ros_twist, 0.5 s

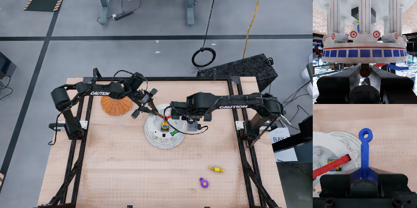R 58 -133 171, 21 5 -98, -4 -100 -6, 13. L 81 29 152, -54 -76 -36, 82 -58 1, 13. Camera -265 1 1040, 41 3 -91, 1 -100 -2

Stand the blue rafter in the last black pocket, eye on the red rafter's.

right_twist: {linear: {x: -0.027, y: 0.043, z: 0.021}, angular: {x: 0.04, y: -0.10, z: 0.01}}
right_gripper: {position: 0.000}
left_twist: {linear: {x: 0.000, y: 0.000, z: 0.000}, angular: {x: 0.00, y: 0.00, z: 0.00}}
left_gripper: {position: 0.000}
